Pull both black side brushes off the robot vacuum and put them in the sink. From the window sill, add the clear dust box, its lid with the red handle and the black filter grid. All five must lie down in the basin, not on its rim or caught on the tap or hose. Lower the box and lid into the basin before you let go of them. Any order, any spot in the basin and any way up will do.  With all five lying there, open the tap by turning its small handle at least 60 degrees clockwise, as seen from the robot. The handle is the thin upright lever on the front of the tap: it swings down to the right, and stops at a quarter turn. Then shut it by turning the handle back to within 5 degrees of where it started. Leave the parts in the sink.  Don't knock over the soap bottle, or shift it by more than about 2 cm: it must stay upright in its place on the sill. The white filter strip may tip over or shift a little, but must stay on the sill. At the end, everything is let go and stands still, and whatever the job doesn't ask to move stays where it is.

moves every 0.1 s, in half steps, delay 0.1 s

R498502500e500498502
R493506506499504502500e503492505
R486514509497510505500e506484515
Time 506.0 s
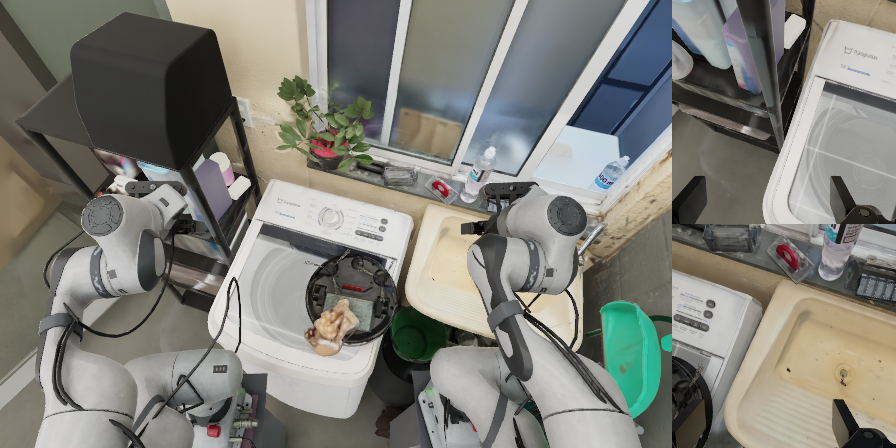C557 R593717383498589546600500504088e581670233 L401715382499588547600501501088e419669232

R475522518494516508500e510472524
R463530525492520508500e515460538
R450540534488524511500e520448549
R441548538486530511500e520440561
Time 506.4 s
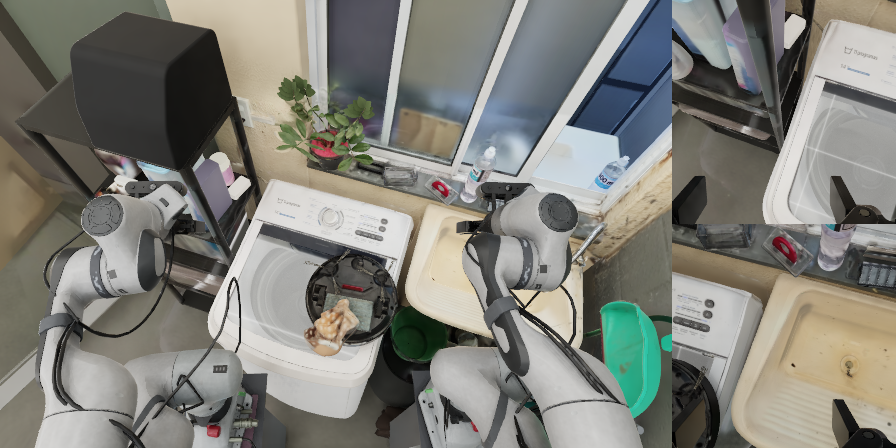C557 R590720384499590543600503496088e582667236 L401715382499588547600501501088e419669232

R433556540487534513500e521434571
R426562542485536514500e517432582
R419570539484540512500e515430589
R410576535482542512500e510430598
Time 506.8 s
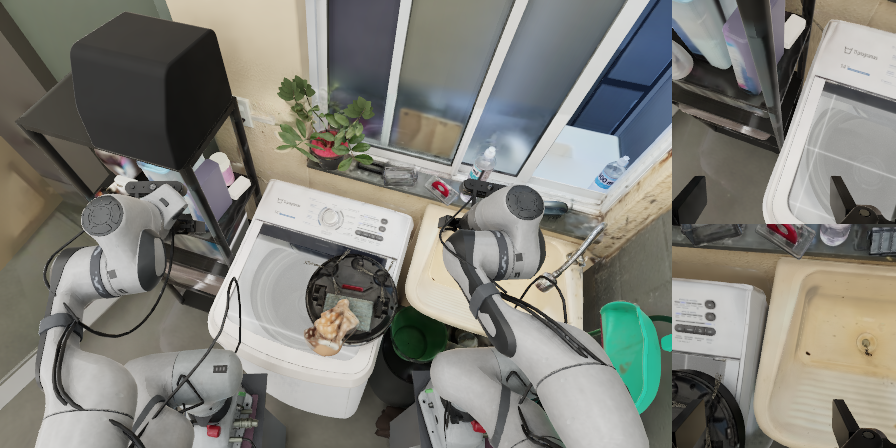C557 R581729388500593537597508479088e585660244 L401715382499588547600501501088e419669232

R404580530482544512500e508432605
R399584525482544512500e503436610
R396584520482544510500e498440615
R394586512484544510500e492446617
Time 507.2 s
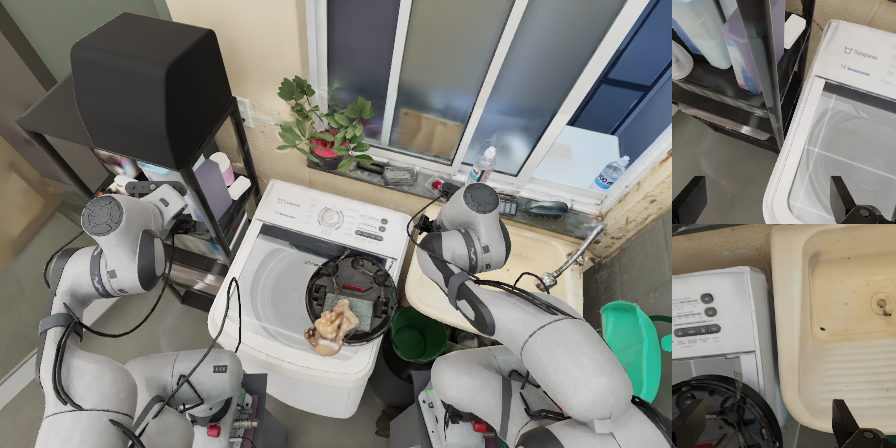C557 R566744390502596527589511455088e586651258 L401715382499588547600501501088e419669232

R393588506483544508500e486452618
R393588498483542508500e482458615
R397586491485540508500e479466612
R402582486485538506500e475472606
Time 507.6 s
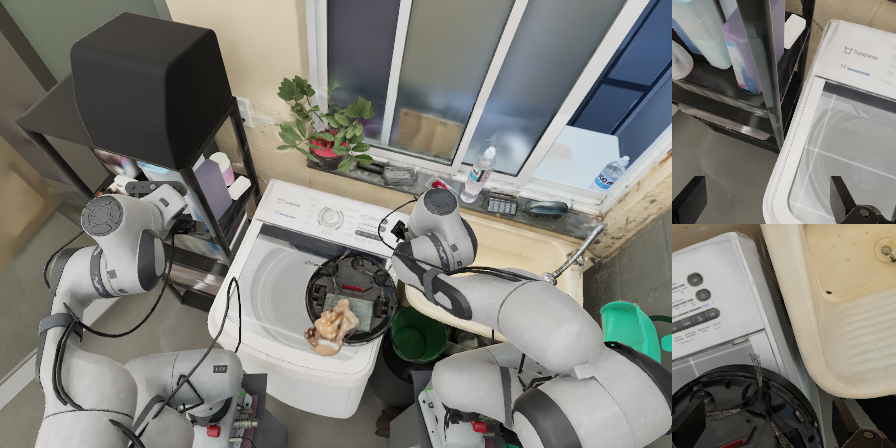C557 R553756389503598520579510439088e585645270 L401715382499588547600501501088e419669232

R410578482487536505500e474478599
R415570481489534505500e473484588
R426560480491530504500e475488578
R436550482490524502500e476492565
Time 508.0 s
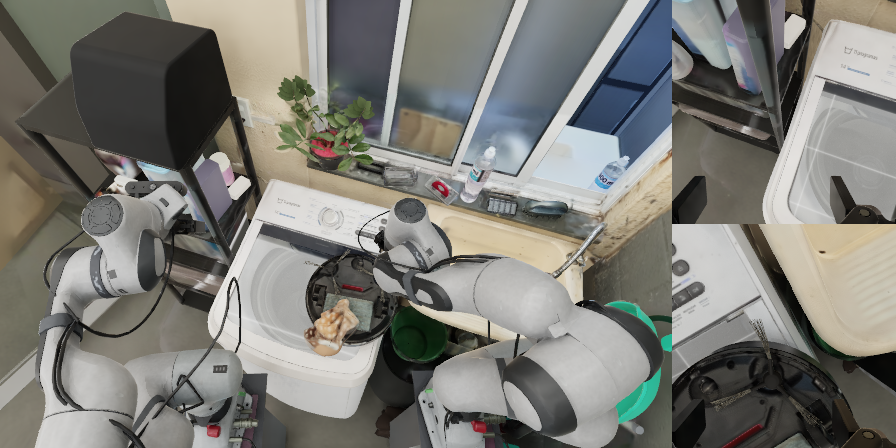C557 R541768384504599513567507426088e582642282 L401715382499588547600501501088e419669232

R450538487492520502500e481496552
R462524495497514503500e486498538
R473510500499510502500e491498525
R480502503500506502500
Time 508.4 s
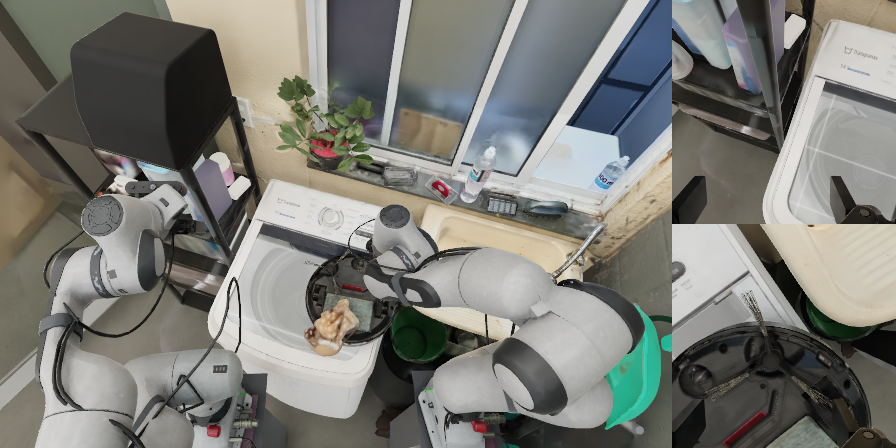C557 R536775381505599509560504420088e579641289 L401715382499588547600501501088e419669232

R485496506
R487496505
R487496505
R487496505
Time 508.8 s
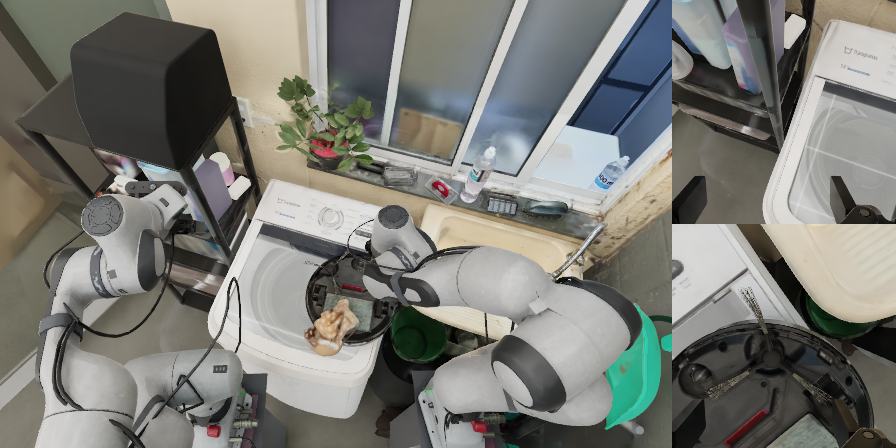C557 R535775381505599509559504419088e579641290 L401715382499588547600501501088e419669232

R489496505
R493498504
hold
hold
